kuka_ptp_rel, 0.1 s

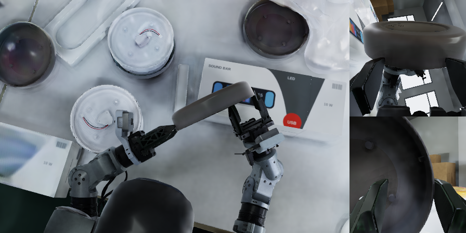R joints -25 -7 -4 14 29 -24 50, 341 -83 224, 66 60 45, 69 -72 -5, 44. L joints 1 1 15 -26 -100 59 -4, 241 33 203, 68 -69 25, -25 10 96, 67. Camera 105 -11 978, 20 6 -98, 30 -96 0

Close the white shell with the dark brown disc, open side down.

R: PTP_REL {A1 -0.35, A2 -0.54, A3 0.46, A4 0.56, A5 -0.39, A6 -0.23, A7 1.24}
R: GRIP(45.8)
L: PTP_REL {A1 -0.79, A2 1.06, A3 2.88, A4 -0.25, A5 1.71, A6 2.39, A7 -2.13}
L: GRIP(65.6)
